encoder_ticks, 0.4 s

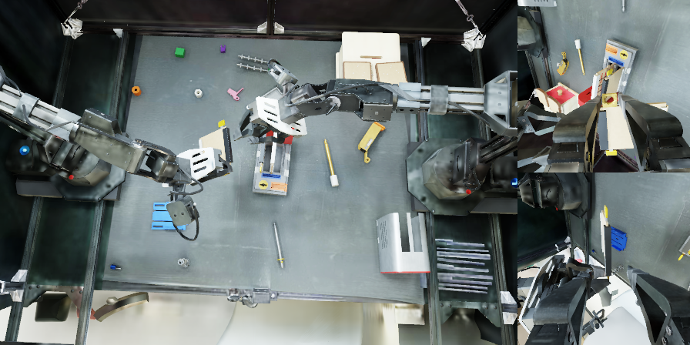R joints -8 0 12 26 32 59, 7 47 254, -14 75 -65, 7 -65 -76, 39. L joints -20 -16 31 26 44 47, -57 89 219, 9 -61 -79, -12 78 -62, 18. Camera -277 1 1035, 26 2 -97, 4 -100 -1
1953,2047,2183,2348,2409,2720,39,1825,1865,2396,2340,2545,2588,18

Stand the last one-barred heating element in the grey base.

1950,2045,2180,2347,2406,2719,39,1827,1860,2383,2339,2541,2591,0
